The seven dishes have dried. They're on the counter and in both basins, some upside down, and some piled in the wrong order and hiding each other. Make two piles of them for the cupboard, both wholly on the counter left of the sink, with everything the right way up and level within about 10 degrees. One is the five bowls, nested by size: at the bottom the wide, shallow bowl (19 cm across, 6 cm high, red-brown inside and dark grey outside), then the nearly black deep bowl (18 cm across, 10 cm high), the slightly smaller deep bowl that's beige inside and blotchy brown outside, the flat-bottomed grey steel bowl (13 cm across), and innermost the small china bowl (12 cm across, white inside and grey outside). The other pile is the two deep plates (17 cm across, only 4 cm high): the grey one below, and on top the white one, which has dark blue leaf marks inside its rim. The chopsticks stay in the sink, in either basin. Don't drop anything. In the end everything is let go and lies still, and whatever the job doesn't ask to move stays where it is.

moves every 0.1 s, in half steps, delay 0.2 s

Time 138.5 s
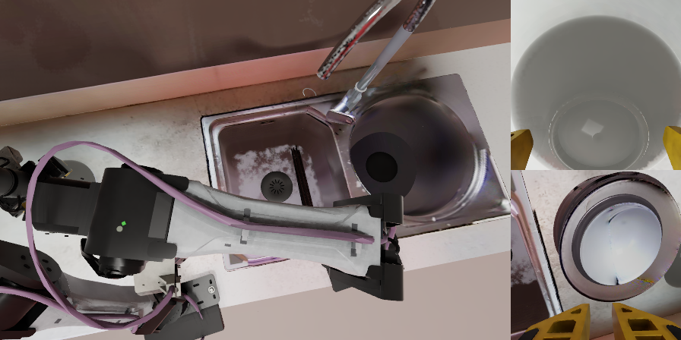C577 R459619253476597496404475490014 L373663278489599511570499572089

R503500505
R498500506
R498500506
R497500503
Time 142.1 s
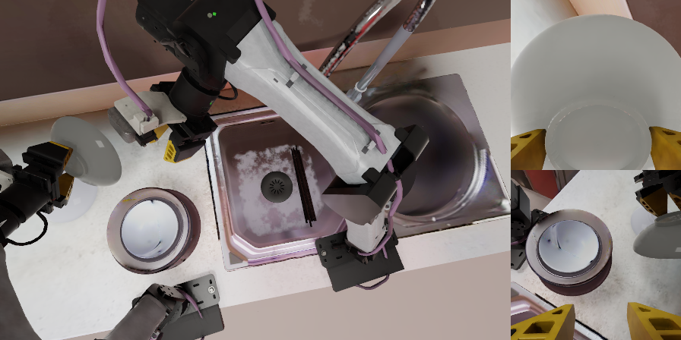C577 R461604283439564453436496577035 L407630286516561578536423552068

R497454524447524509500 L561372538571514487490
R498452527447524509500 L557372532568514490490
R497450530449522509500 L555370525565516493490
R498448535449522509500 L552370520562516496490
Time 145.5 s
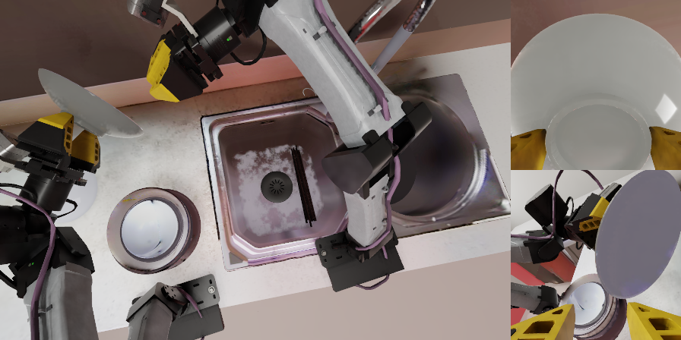C577 R461589300418528450465546582035 L429602294531497595514401493068

R453498481508502502500
R458498493508504502500
R462504501506506502500
R467510498504506501500
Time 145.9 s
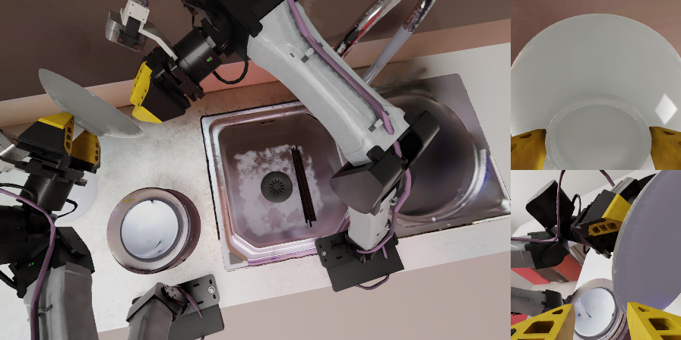C577 R455590293420528447463546581035 L429602294531498595514401493068

R470506497504504501500
R473498498508504502500
R477496501508504502500
R477500499506504502500
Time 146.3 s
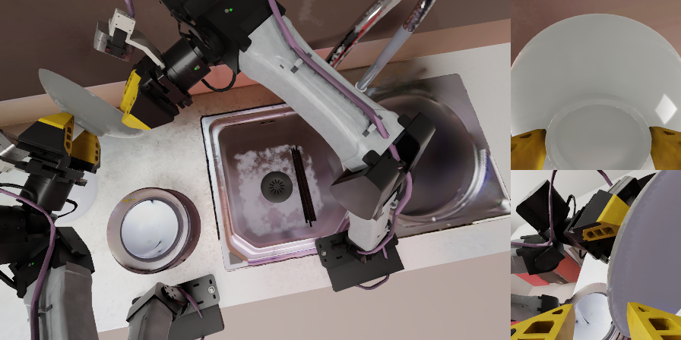C577 R451592291420528447464547580035 L429602294531498595514401493068

R480502498506504502500
R480504498504504501500
R485498502506504502500
R490494505506504502500
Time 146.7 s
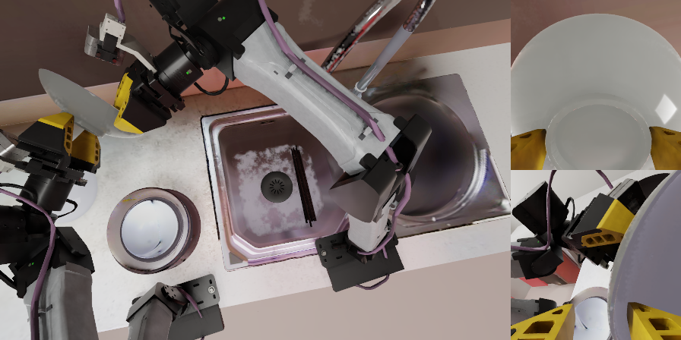C577 R448593290420528447463546581035 L429602294531498595514401493068

R494494506506504502500
R494494506506504502500
R496494507506504502500
R496494505506504502500
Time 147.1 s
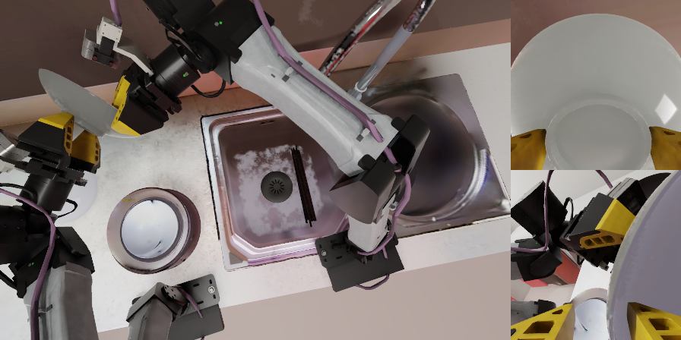C577 R447593290420528448464547581035 L429602294531498595514401493068

R497494503506504502500
R497494501
hold
hold
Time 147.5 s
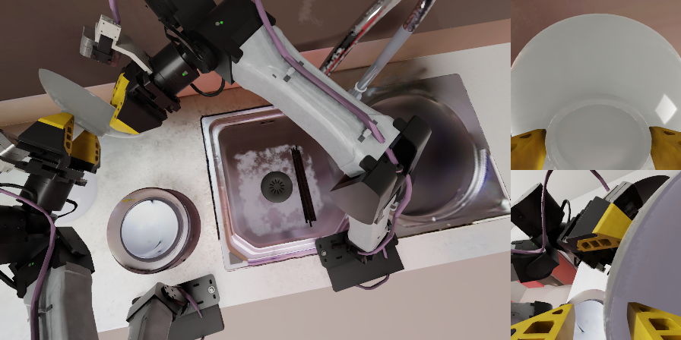C577 R447592290419529450465544582035 L429602294531498595514401493068

R497506501
R499506502
R500506500
R500506500
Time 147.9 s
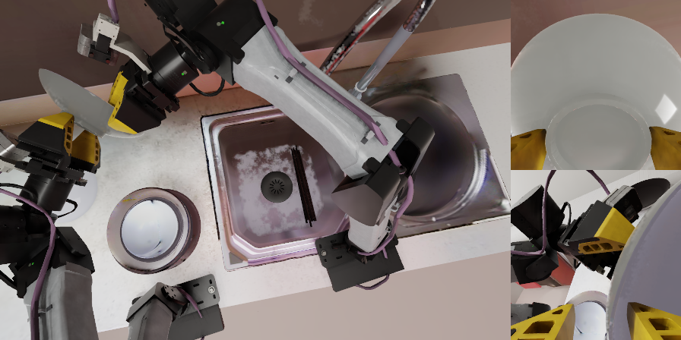C577 R446592290418529450465543583035 L429602294531498595514401493068

R500504500
hold
hold
R500500500500500500465
R500500500498500499465
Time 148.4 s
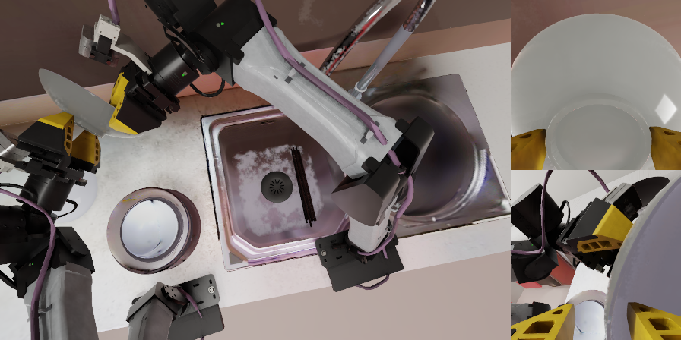C577 R446592290418529450465544583035 L429602294531498595514401493068

R500500500498500499487
R499498496
R499496496
R499496496
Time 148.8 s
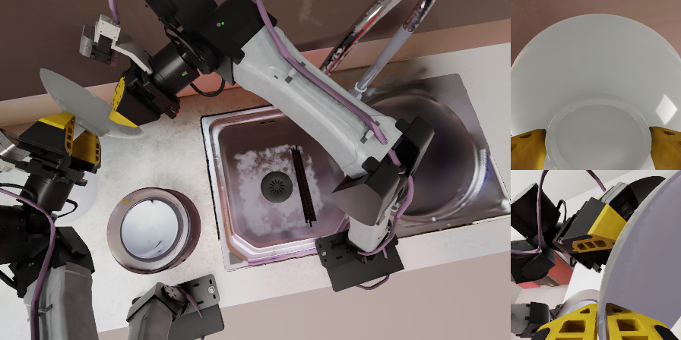C577 R446593291418530451466544583004 L429602294532498595514401493068

R499496496
R499496496
R499496496
R499496496
R499498496
R499498496
R499498496
R501498496
R501498498
R501498498
R501498498
R501498498
R501498498
R501498498
R501498498
R501498498
R501496498
R501496496
R501496496
R501496496
R501496496
R501496496
R501496496
R501496496
R501496496
R501512498510496501497 L500498500500500500528
R503526499518494502497 L500498500500500500528
R504546501531492501497 L500498500500500500524
R500560513549492503497 L508500496
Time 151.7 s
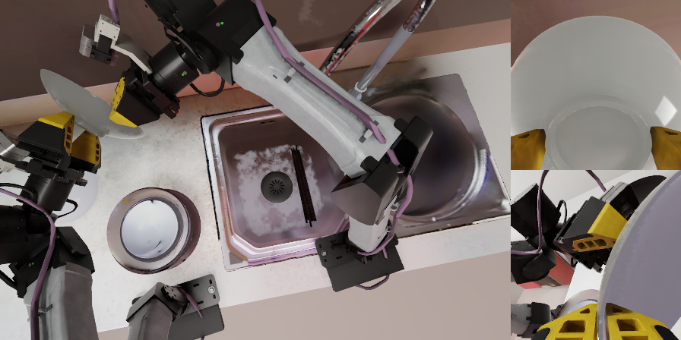C577 R447593290419530450466545582004 L429602294530498595514401493082

R499576516558492501497 L512500495500508500500
R497590522561494498497 L512500495500508500500
R498600527566494496497 L505500476499508502500
R499608531569494492497 L497502455497506501500
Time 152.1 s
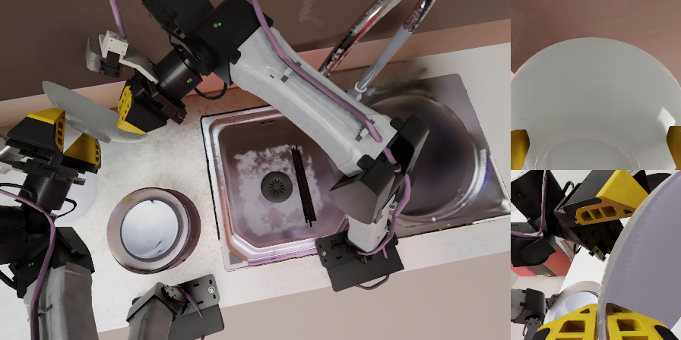C577 R448596289421532448460537584004 L427602295528498596514401493094

R499614535571494488497 L496504453492504504500
R502624547574498485497 L498508460487502507500
R508634563575502481497 L499514470482502509500
R511630566575500481497 L490524478478500510500
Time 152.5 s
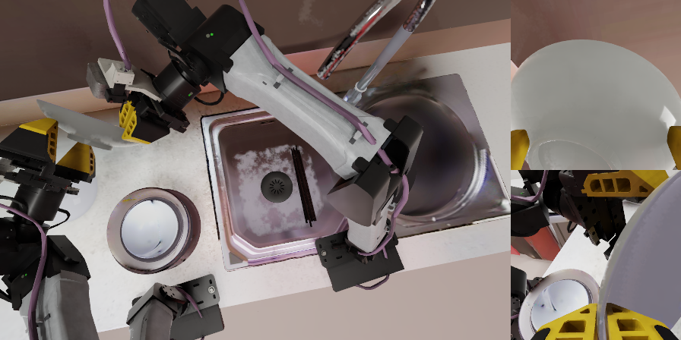C577 R447601286423536447450518585004 L425603291527499596514401495094

R509608564578496486497 L476544482470494508500
R509592559578492491497 L474558482467494506500
R509586557578488493497 L467570484460492508500
R509584559578488493497 L460580486455490509500
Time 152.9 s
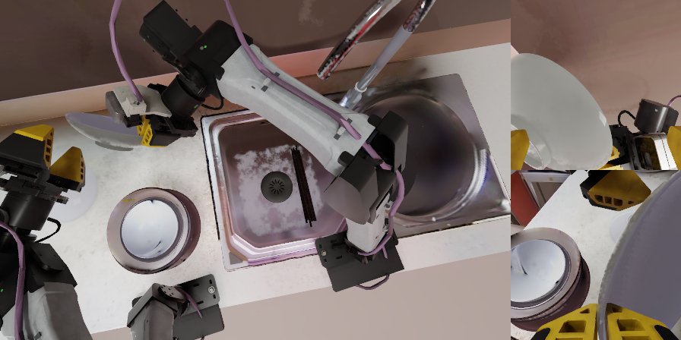C577 R449617290429554455448501585004 L423602287526508596524403502094

R508580561580486493497 L454588486448490511500
R509578566580486493497 L453592483446490512500
R509574566580486493497 L452592481443492514500
R508572568580484493497 L453592477441494515500
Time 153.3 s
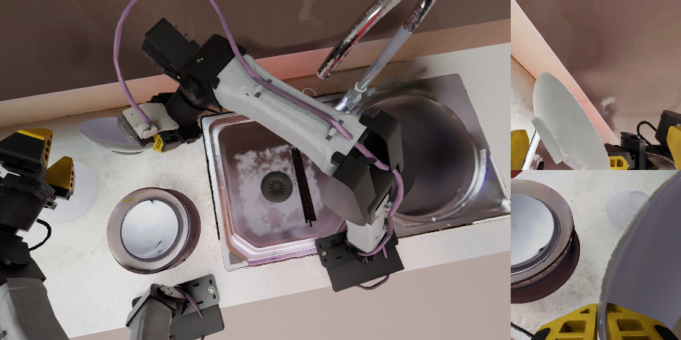C577 R450626291433563461441487580004 L417608286521524595530406517094

R508568569580484493497 L454590473441496515500
R507562571581484494497 L453586471441496515500
R507560571581484494497 L454584467439496514500
R509558572580484491497 L452582466439498514500
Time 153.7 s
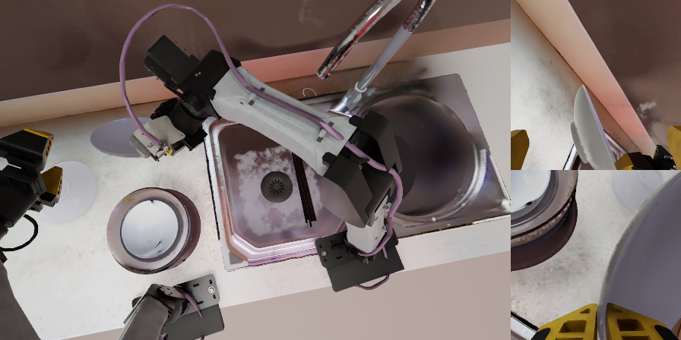C577 R451637294438573470433471568004 L406619286513551585539418542094

R509550572582484492497 L452580466439498514500
R508544574581484494497 L452580464437500514500
R509542572581486494497 L455576463437500514500
R509536572582486492497 L457574464438502512500
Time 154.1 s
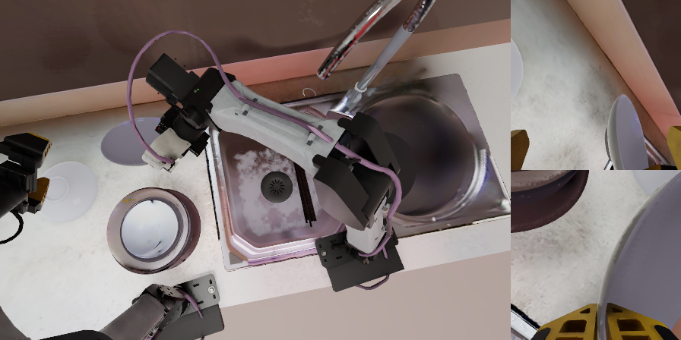C577 R451647295443580480425460553004 L396628284505571570546436562094

R505532573579488495497 L458572460438502512500
R503528572578488497497 L457572457438500512500
R503532572565494499497 L461568456440500511500
R504530568554500500497 L469560459445500508500
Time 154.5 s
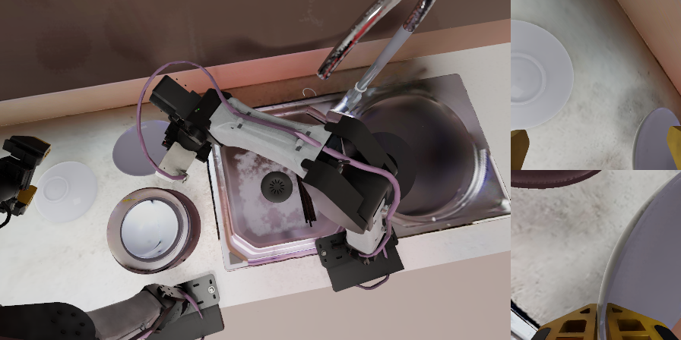C577 R452657296447584491419453536004 L386636283497587550552459575094

R502524568546504502497 L476550461450500505500
R501516565542506500497 L489538463462500501500
R504518562539506497497 L494534465466500500500
R506520561537506497497 L498532466469500499500
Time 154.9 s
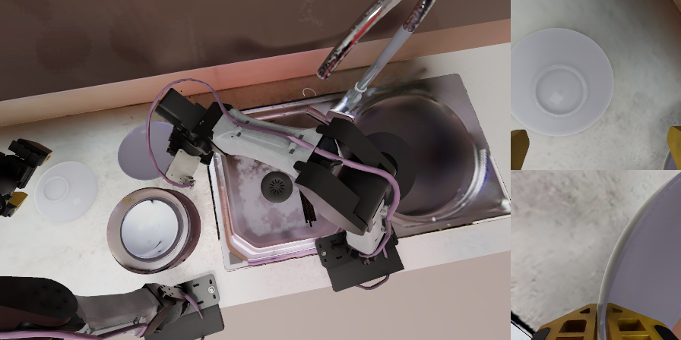C577 R452662297446584497419449528004 L379643281490594531554479581094

R509524557535506494497 L499530470470500497500
R512526554533506494497 L500530475472500495500
R512524554533508494497 L502530473472500495500
R512522554533508494497 L505530472472500495500
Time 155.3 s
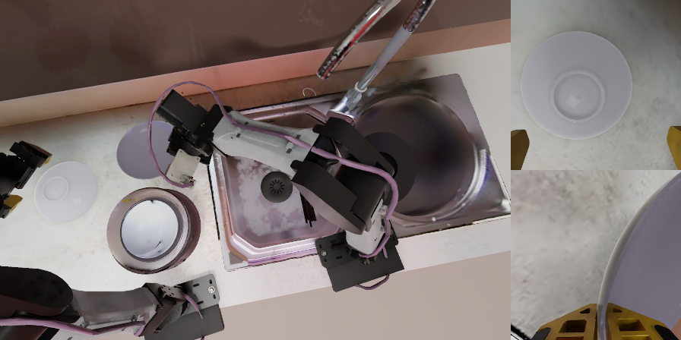C577 R451663298445583498419447527004 L376645280486596524555487583094

R510522555533508494497 L505530472472500495500
R510518555533508494497 L508526473476500495500
R511516554533508494497 L512522474482500492500
R513512552533506494497 L516518476484500491500
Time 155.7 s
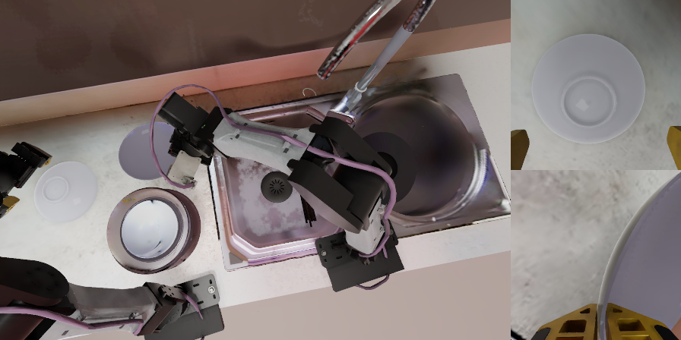C577 R451666298445583498419447527004 L374647279484597517555494583094

R513510552533506494497 L517518478484500491500
R513510552533506494497 L517518478484500491500
R512508554531508493497 L517518478486500491500
R511506552529508494497 L516516482488500490500
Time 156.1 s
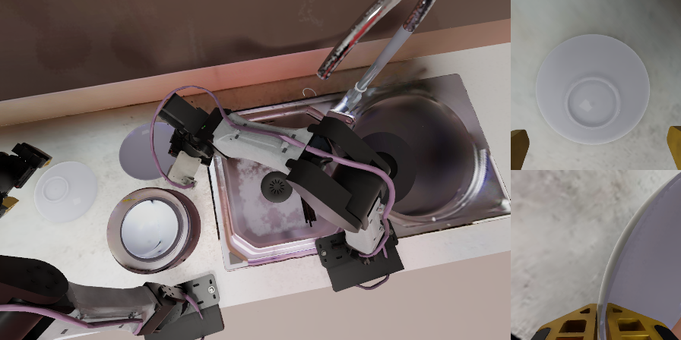C577 R451667299445583499419447526004 L373647279483597515555497583094

R511504545525510493497 L513510485492500493500
R511504539521510494497 L509506492495500496500
R510504528514508494497 L503502497
R508502521509508497497
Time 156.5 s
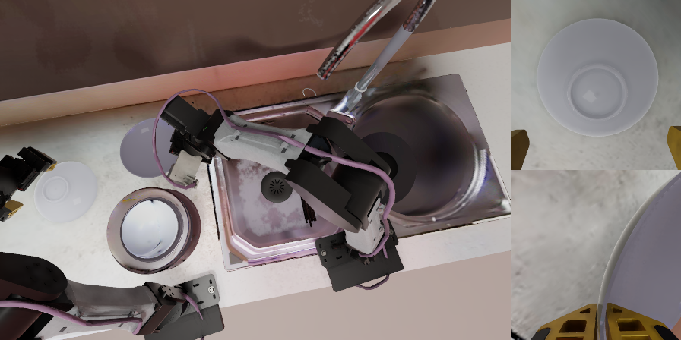C577 R451667301445583504419445521004 L375649276487599510555499583094

R506500514505506497497
R506500508
R503500503
hold
